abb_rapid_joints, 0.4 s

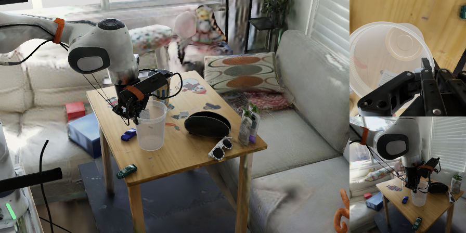R joints 0 -24 -21 -132 -3 119 -120, 445 -166 132, 18 5 -98, -96 -20 -19, 6. Camera 71 -1202 875, 37 75 -56, 90 -44 0
MoveAbsJ [0.3,-24.0,-20.8,-132.3,-2.9,119.1,-119.7], vmax, fine, tool0;
g_MoveTo 5.6;

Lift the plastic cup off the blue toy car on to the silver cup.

MoveAbsJ [5.3,-23.7,-12.5,-123.2,0.0,116.1,-107.8], vmax, fine, tool0;
g_MoveTo 0.0;
